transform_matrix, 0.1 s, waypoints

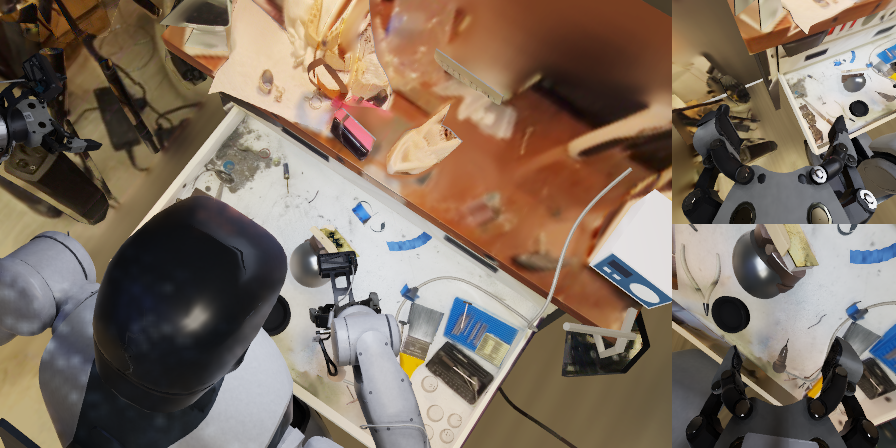R 276 -81 120, 22 34 -92, 69 -72 -10, 113. L 258 443 355, 76 -33 -56, -39 -92 1, 121. Camera 37 -237 1659, 23 16 -96, 58 -81 0
right matrix: 0.691 0.688 0.222 0.276 0.608 -0.720 0.335 -0.081 0.390 -0.097 -0.916 0.120; gripper: 0.113
left matrix: 0.518 -0.388 0.762 0.258 -0.208 -0.921 -0.329 0.443 0.830 0.012 -0.558 0.355; gripper: 0.121

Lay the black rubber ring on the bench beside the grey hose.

right matrix: 0.680 0.708 0.190 0.261 0.642 -0.700 0.314 -0.045 0.355 -0.092 -0.930 0.106; gripper: 0.112
